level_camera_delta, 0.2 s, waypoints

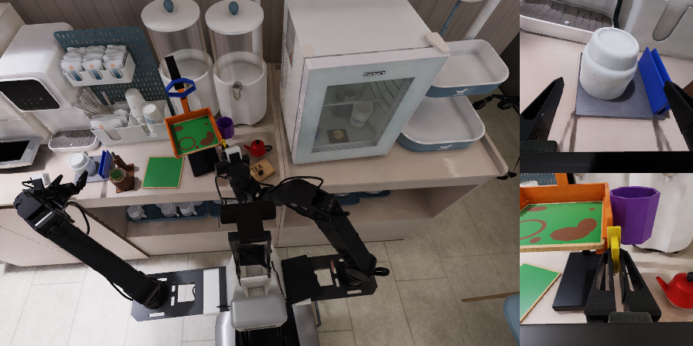R -126 738 540, -37 2 93, 93 7 37, 8. L -695 849 508, -3 20 98, 98 -20 7, 99. Camera 917, -1 86 52, 100 2 0

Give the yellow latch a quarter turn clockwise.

R501498500499500501514 L500500500500500500501
